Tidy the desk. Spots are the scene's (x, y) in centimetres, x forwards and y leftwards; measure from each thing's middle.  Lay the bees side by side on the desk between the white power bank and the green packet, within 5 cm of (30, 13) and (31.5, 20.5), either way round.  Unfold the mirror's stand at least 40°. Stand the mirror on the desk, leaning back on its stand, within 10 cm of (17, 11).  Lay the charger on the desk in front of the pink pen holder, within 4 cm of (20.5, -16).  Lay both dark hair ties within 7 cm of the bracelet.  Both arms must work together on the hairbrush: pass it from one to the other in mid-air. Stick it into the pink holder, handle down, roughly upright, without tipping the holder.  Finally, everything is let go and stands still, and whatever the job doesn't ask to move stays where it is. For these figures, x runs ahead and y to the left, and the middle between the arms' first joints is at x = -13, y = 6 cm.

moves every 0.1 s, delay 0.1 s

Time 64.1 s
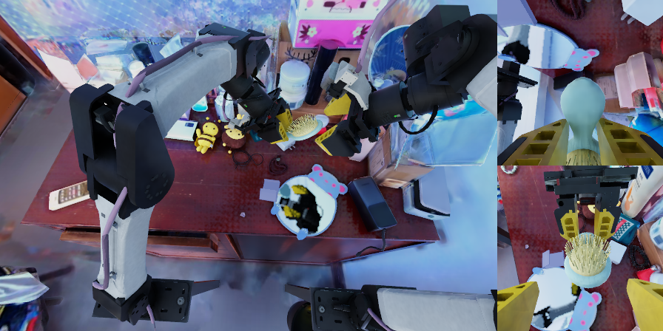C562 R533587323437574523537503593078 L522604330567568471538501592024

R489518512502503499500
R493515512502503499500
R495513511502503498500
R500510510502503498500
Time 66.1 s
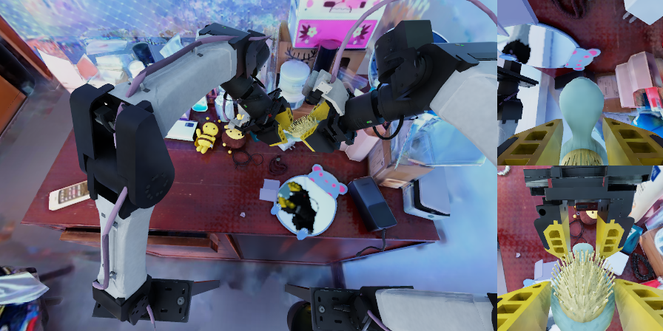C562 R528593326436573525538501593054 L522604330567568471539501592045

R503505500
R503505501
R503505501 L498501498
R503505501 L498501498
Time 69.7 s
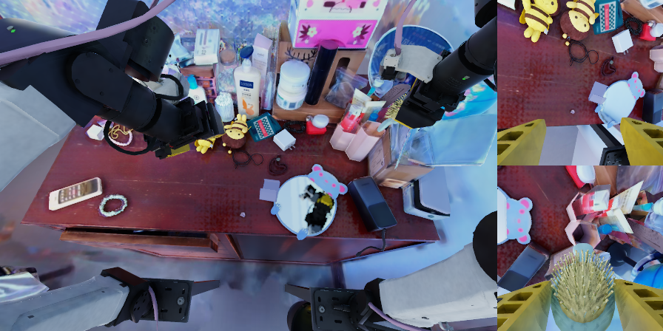C562 R577583331500597525554479581054 L475586315532589531591462516065

R506495502502500498490 L481492504519509509500
R506494502502500498490 L479494502518509509500
R506494502502500498490 L483493503515506507500
R506494502502500498490 L486493504514506507505
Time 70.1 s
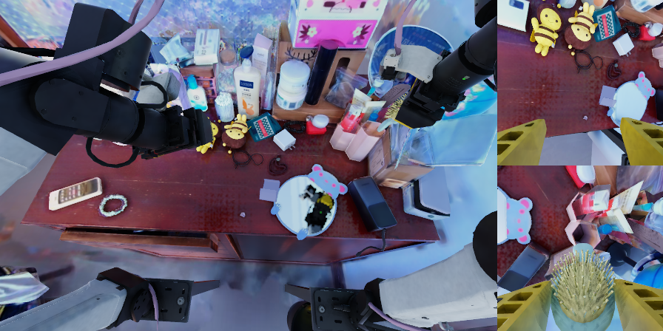C562 R577583331500597525554479581054 L470585314531586540594465503065

R506494502502500498490 L487495504513505506505
R506495502502500498490 L486495503513505506500
R506495501 L485493502513505506500
R504497501 L486492503514505506500
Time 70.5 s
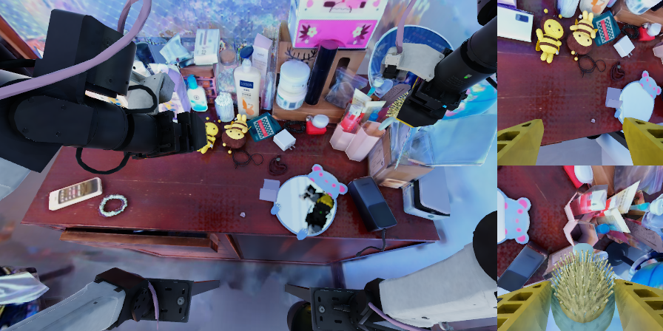C562 R577582331501596526554478581054 L467584313531584545595468495070

R503498501 L488493503513504506500
R503498501 L490495503510503505500
R502499501 L493496505508502504500
R502498501 L494497505507501503500
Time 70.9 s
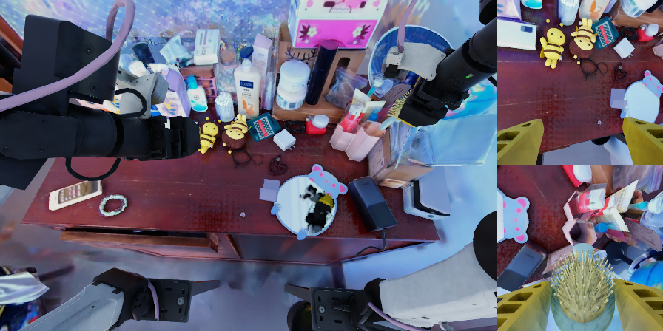C562 R578582331501596527554477581054 L465583313531582549595471489070

R502498501 L494497505506500503500
R502498501 L494497504506500503500
R502499500 L494496504506499503500
R502499500 L494496504506499503500
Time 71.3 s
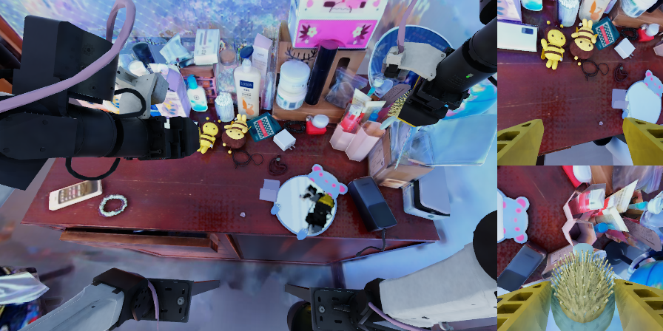C562 R578582331501596527554477581054 L465584313531581549595471488070

R502499500 L494496504506499503500
R502499500 L495496504506499503500
R502499500 L495496504505499502500
R502499500 L495496504505499502500
R502499500 L495496504505499502500
R502499500 L495496504506499503500
L494496504506499503500
L495496504506499502500
L495496504505499502500
L495496504505499502500
L495496504505499503500
L495497504505499503500
L495496504505499503500
L495496504505499502500
L495496504505499502500
L495496504505499502500
L495496504505499503500
L495496504505499503500
R500504501499500500490 L495496504505499503500
R501509502 L495496504505499502500
R501518505496500500490 L495496504505499502500
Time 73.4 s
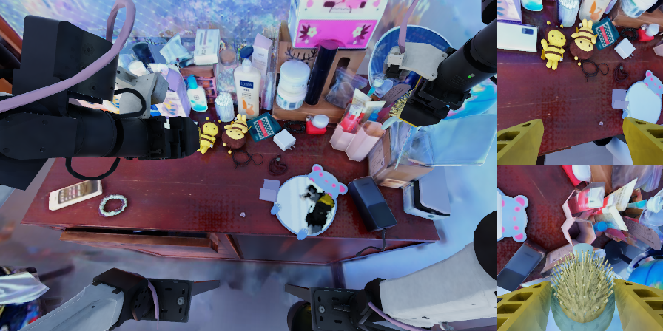C562 R578582331501596527554477581054 L465583313531581549595471488070

R501526508493500500490 L496496504505500502500
R500533510491500501490 L496497503505500502500
R499537511489500501490 L496497503505500502500
R499537510490500501490 L496497503505500502500
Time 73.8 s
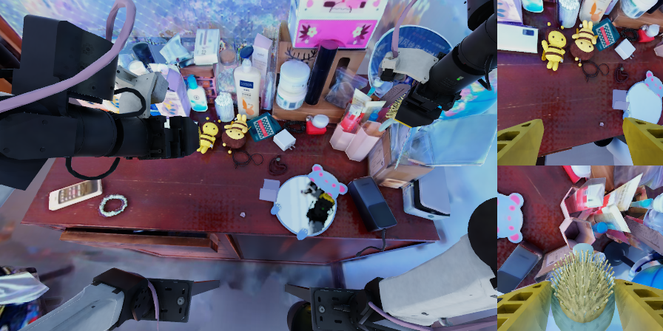C562 R579587334502597523554480582054 L465583313530581550595472488070

R498535508491500501490 L496497503504499502500
R497525505494500500490 L496498503504499502500
R496524504494500500490 L496498502504499502500
R496524502494500500490 L496498502504500502500
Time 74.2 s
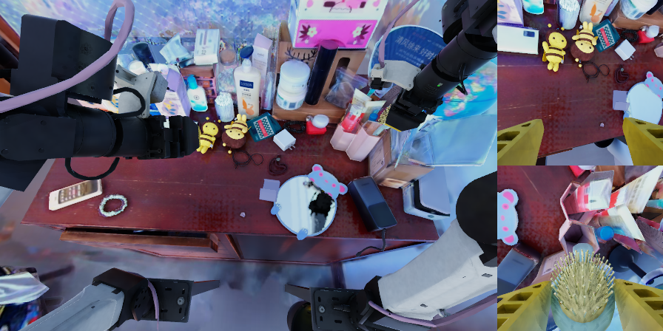C562 R580595337501599517554485583054 L465583313530581550595472488070

R496527502493500501490 L496498502504500501500
R497527501493500501490 L497498502504500501500
R496524500494500501490 L496498502503499501500
R496521499495500500490 L496498503503499502500
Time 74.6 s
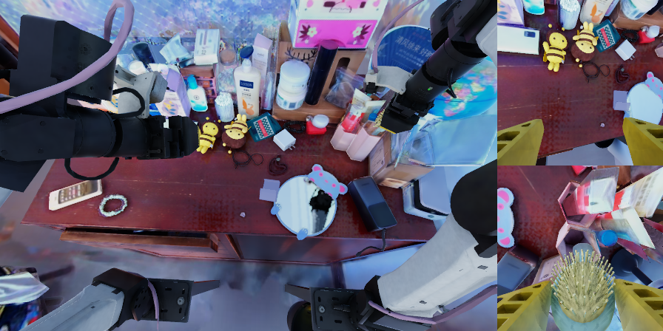C562 R580600339501599514554488583054 L465583313530581551595472488070

R496518498495500500490 L496498503504499502500
R496518498495500500490 L496498503503499502500
R496519498495501500490 L497498502503500501500
R495520498495501501490 L497498502503500501500
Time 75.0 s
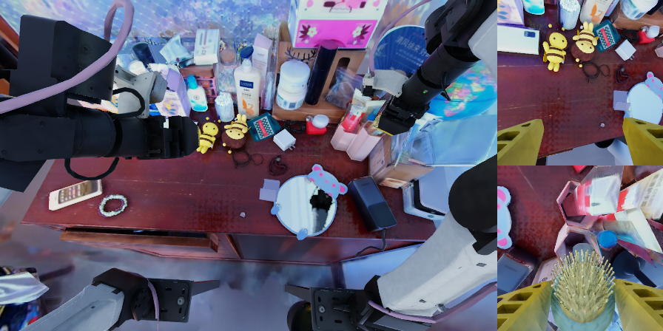C562 R580602339501599512554489584054 L465583313530581551595472488070

R495517498495501501490 L497498502503500501500
R495514498496500501490 L496498503504499502500
R495512497496500501490 L496498503504499502500
R495511497496500501490 L496498503503499502500
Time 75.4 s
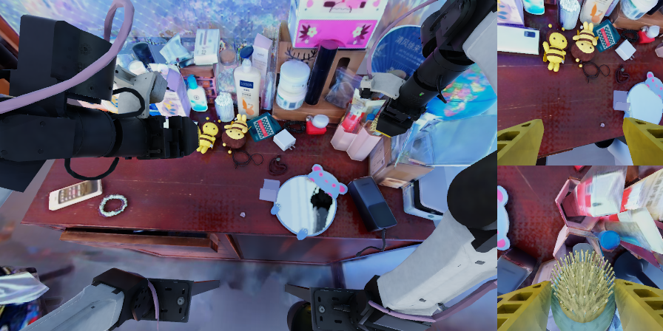C562 R581604339501599512554490583054 L465583313530581551595472488070

R495511497496500501490 L497498502503500501500
R495511497496500501490 L497498502503500501500
R495511497496500501490 L497498502503500501500
R495511497496500501490 L496498503503499502500
R495511497497500501490 L496498503503499502500
R495511497497500501490 L496498503503499502500
R496511497497500501490 L497498502503499501500
R496510497497500501490 L497498502503500501500
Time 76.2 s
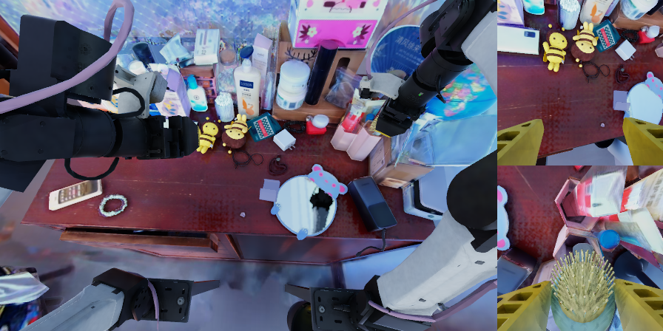C562 R580604339502599511554489583054 L465583313530581551595472488070

R496510497497500501490 L497498502503500501500
R496510497497500501490 L497498502503500501500
R496510497497500501490 L497498502503500501500
R496510497497499501490 L497498502503500501500
R496510497497499502490 L498498502503500501500
R496510497497499502490 L498498502503500501500
R496510497497499502490 L498498502503499501500
R496510497497499502490 L498498502503500501500
R496510497497499502490 L498498502503500501500
R496510497497500502490 L498498502503500501500
R496510497497499502490 L498498502503500501500
R496510497497499502490 L498498502503500501500
R496510497497499502490 L498498502503500501500
R496510497497499502515 L498498502503500501500
R496510497497499502515 L498499501
R496509497497499502512
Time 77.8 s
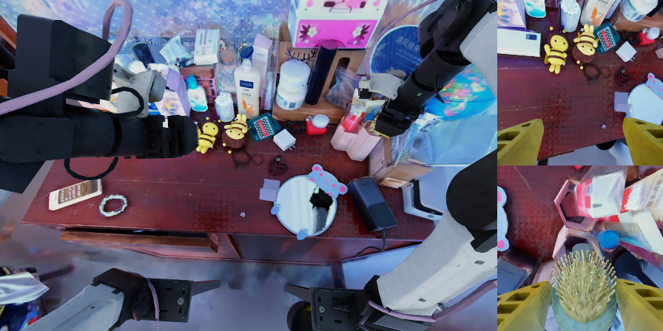C562 R580605339502599510554490583061 L464583314529580552596473487070

R497502498
R498495499
R498494499
R498478497505500500500
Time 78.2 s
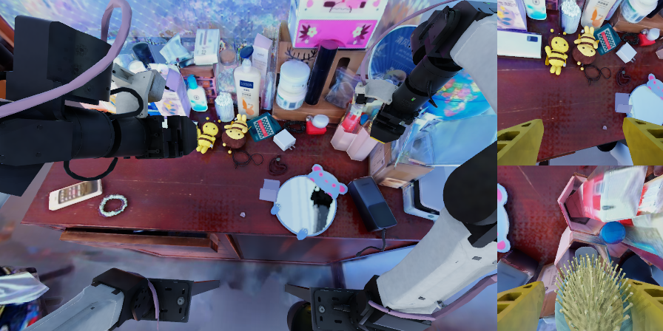C562 R580608339501600508554493584067 L464583314529580553596474487070

R498461496509500500500
R498445496513500500500
R498430495516500500500
R494432487515501500500
R490443477512502500500
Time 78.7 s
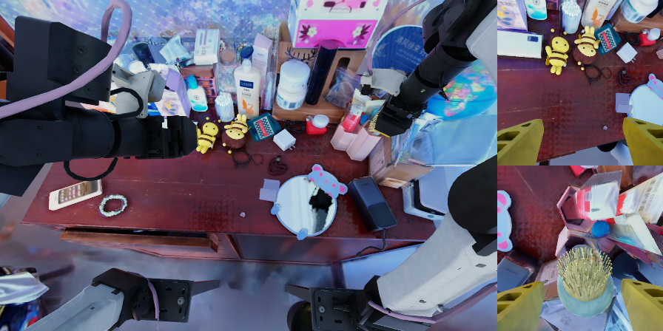C562 R579599340501599516554486583067 L464583314529580553596474487070

R483468464504503501500
R478488458498505502500
R475500456495506502500
R483498469497505501500
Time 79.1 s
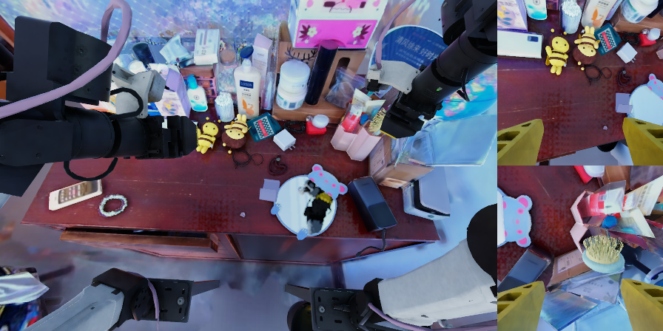C562 R574592330501598518556485582067 L464583314529580553596474487070

R485500473498506501500
R485503474498507500500
R482507472497507500500
R480511479498508500500
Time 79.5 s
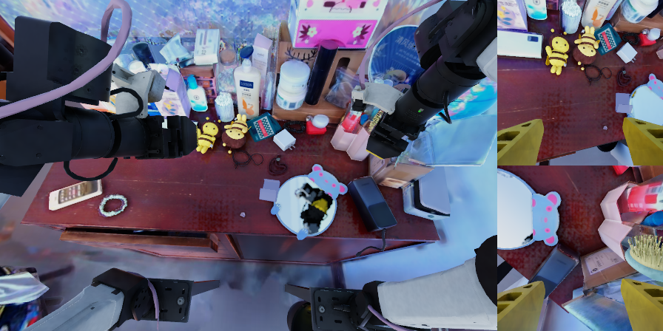C562 R567598321499600509559494581067 L464583314529580553596474487070

R481516486498509500500
R483518491499509500500
R484521497499509500500
R485524503499509500500
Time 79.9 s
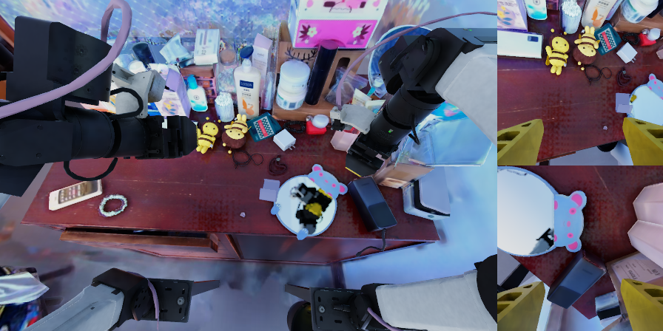C562 R560607315498600501563501578067 L464583314529580553596474487070

R484528507498508500500
R489521507499507500500
R491522506499506501500
R493520506501506501500
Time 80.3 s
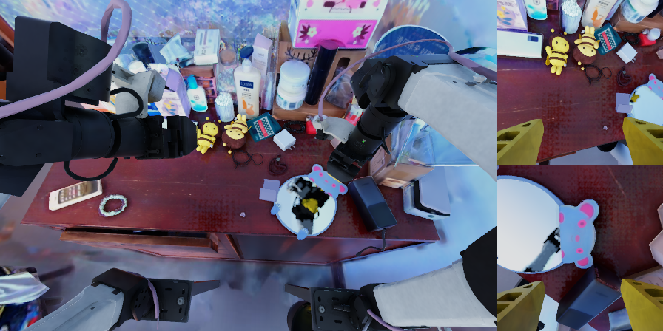C562 R555617316498600496567505574067 L464583314529580553596474487070

R492521505500505501500
R492518505500504501500
R494514505501503501500
R497510505503502501500
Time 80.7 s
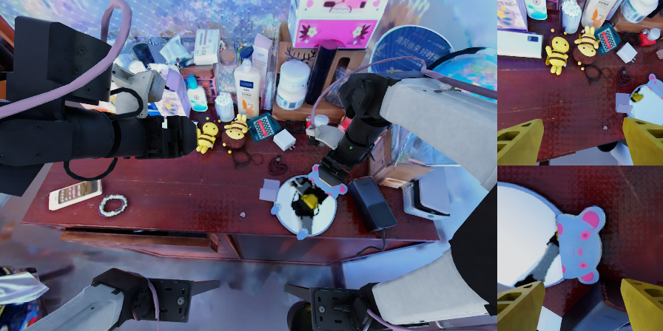C562 R553625316498600493570506572067 L464583314529580553596474487070

R498509503503501501500
R499507503
R498505503
R499504503
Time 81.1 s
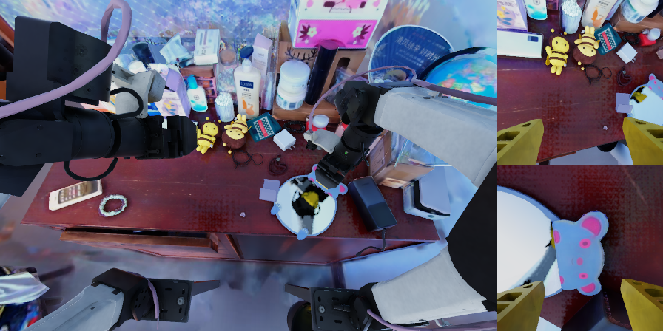C562 R552629316498600494570506571067 L464583314529580553596474487070

R499504503
R499505502
R499502502
R499499502
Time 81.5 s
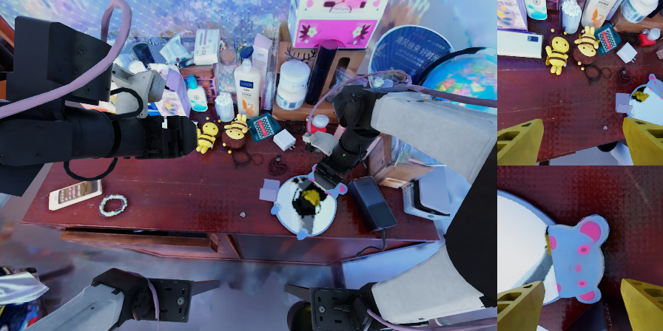C562 R552632316498600494570506571067 L464583314529580553596474487070

R499497502
R499496501
R499496501
R499496500
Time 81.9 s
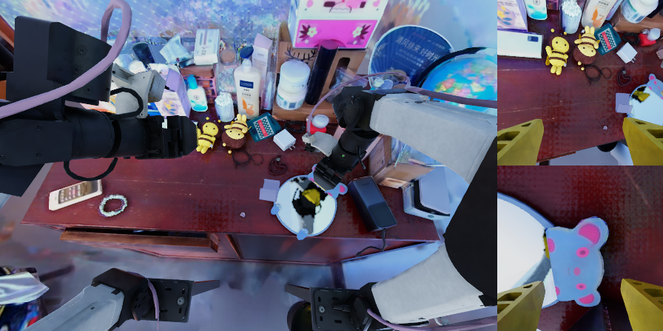C562 R552632317498600495570505571067 L464583314529580553596474487070

R499496500
R499496500
R499496500
R499496500
R499496500
R499496500
R500496500
R500496500
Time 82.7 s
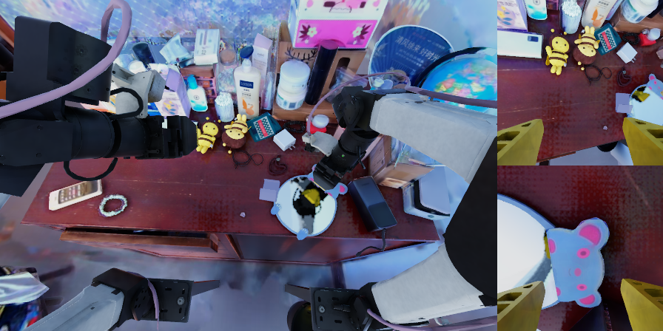C562 R552632317497600495570506571067 L464583314529580553596474487070

R500496500
R500496500
R500496500
R500496500
R500496501
R500496502
R500496502
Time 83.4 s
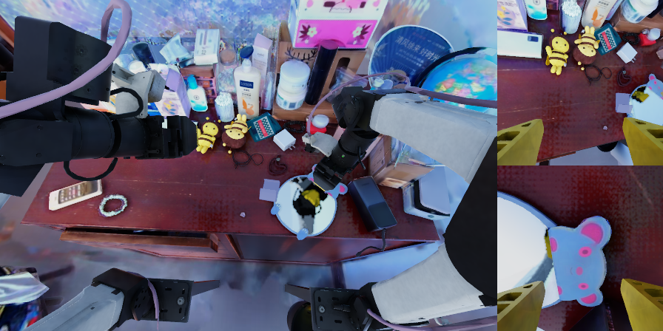C562 R552632316497600494570506571067 L464583314529580553596474487070

R500496502
R500496502
R500496502
R500496502
R500497502
R500497502
R500498502
R500499502
R500499502
R499506502
R498512501
R498516501500501500500
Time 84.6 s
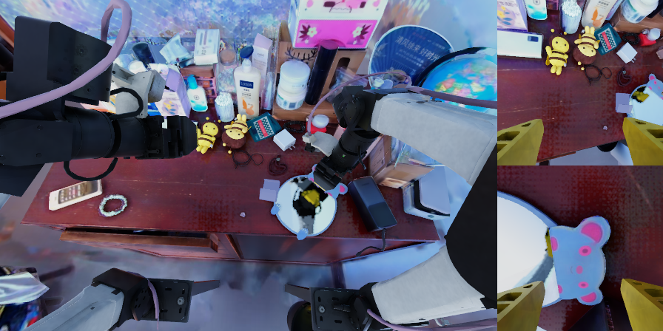C562 R552632317497600495570506571067 L464583314529580553596474487070

R498518500
R499518500
R499519500
R500518498
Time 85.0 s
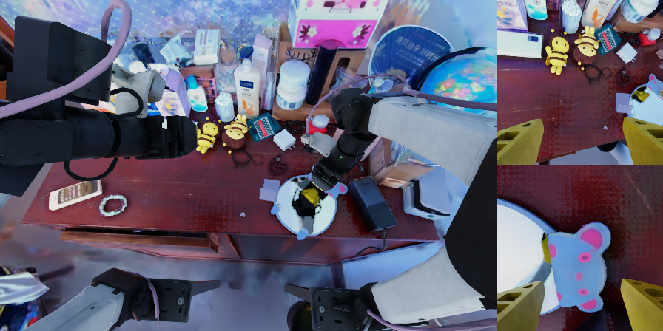C562 R551633317497600497571504571067 L464583314529580553596474487070

R500519498
R500519498
R500520498
R500520497
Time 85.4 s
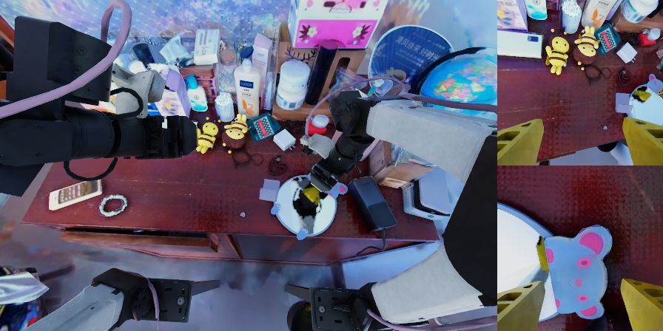C562 R551635317497600497571504570067 L464583314529580553596474487070

R500517497
R500515497
R500513498
R500513497
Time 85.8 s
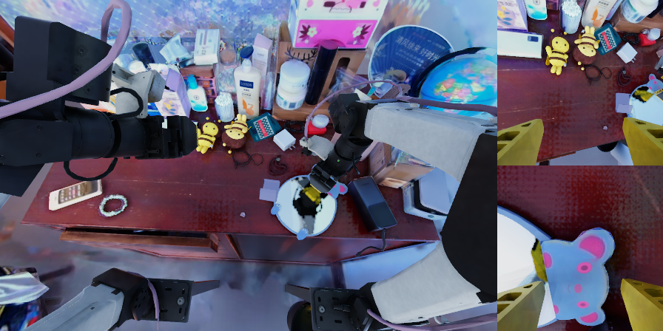C562 R551637317497600498571504570067 L464583314529580553596474487070

R500513496
R500513496
R500513496
R500513496
R501513496
R501510496
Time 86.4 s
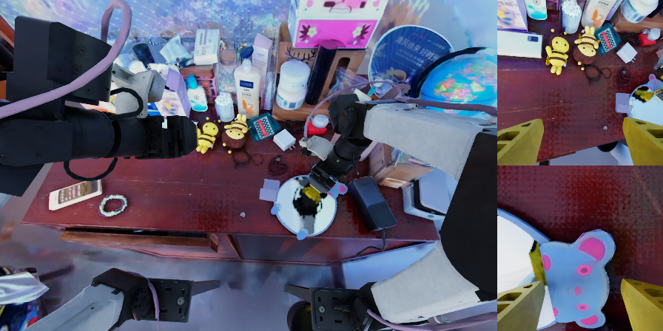C562 R551638317497600497571504570067 L464583314529580553596474487070

R500506498
R500505498
R501505498
R501505498499500500460
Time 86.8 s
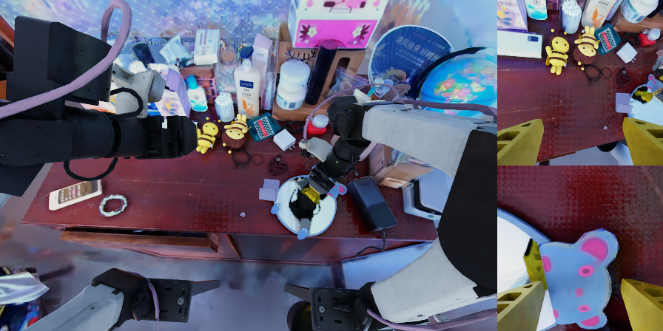C562 R551639317497600496571505570067 L464583314529580553596474487070

R500505498499500500460
R502505499499500499460
R502505499499500499460
R502505499499500499460
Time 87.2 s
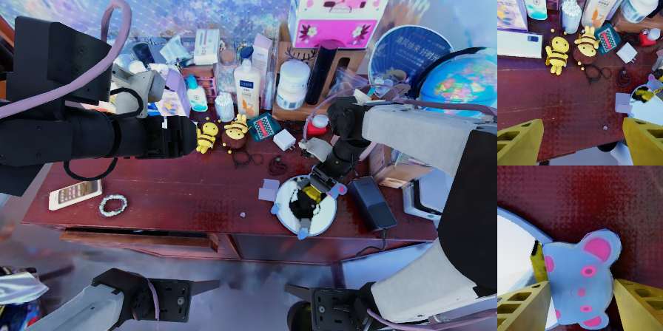C562 R551639317496600496571506570055 L464583314529580553596474487070

R502494499
R502483499
R502472499
R502463500
R501457501
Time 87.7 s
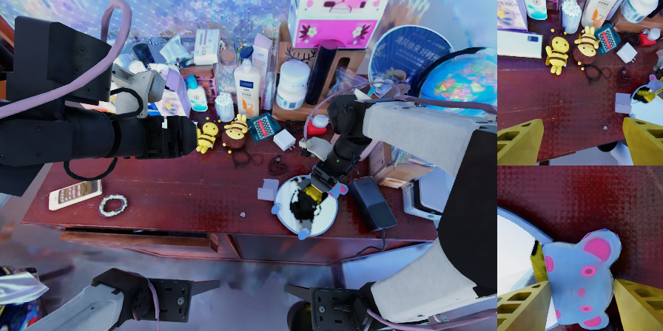C562 R551636316496600494571507570055 L464583314529580553596474487070

R500454499
R495453499505501504490
R490453499508502509490
R483452501512503514490
